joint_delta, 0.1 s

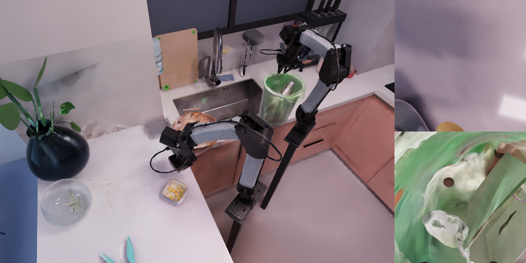R joints -30 81 78 -76 0 18, 236 -387 196, 17 -10 -98, -74 -67 -6, 29. L joints 18 90 57 -47 -3 32, 283 354 71, 16 11 -98, -22 -96 -14, 15. Camera -139 727 969, 43 -49 -76, -75 -66 0

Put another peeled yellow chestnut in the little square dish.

R500500500500500500499 L592471484496514479495
